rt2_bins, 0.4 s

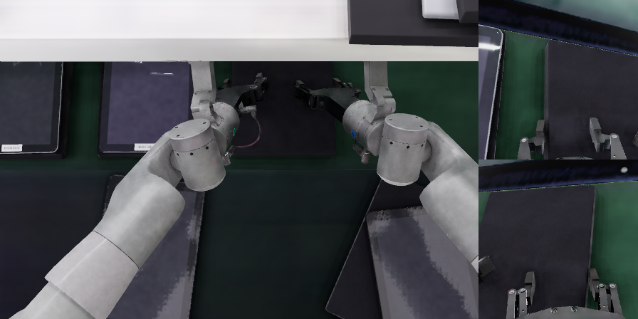R 599 -90 37, 67 33 -67, 17 -94 -29, 61. L 606 39 38, 71 -25 -66, 0 -93 36, 51. Camera 132 53 1098, 31 -1 -95, -2 -100 0

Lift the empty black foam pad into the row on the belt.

0 128 125 124 128 128 128 40 128 130 124 128 128 128 76
